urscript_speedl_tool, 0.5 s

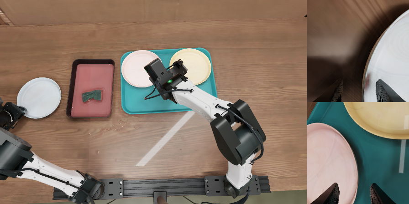R 35 832 388, -6 83 56, 67 45 -59, 34. L -547 886 259, 2 88 47, 64 -37 67, 35. Camera 907, 0 94 33, 100 0 0

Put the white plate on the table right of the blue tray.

speedl(in_tool([-0.025, 0.000, 0.056, -0.10, -0.04, -0.03]), a=5) # right
rq_move(160) # right
speedl(in_tool([0.023, 0.030, -0.071, -0.01, 0.15, 0.05]), a=5) # left
rq_move(160) # left
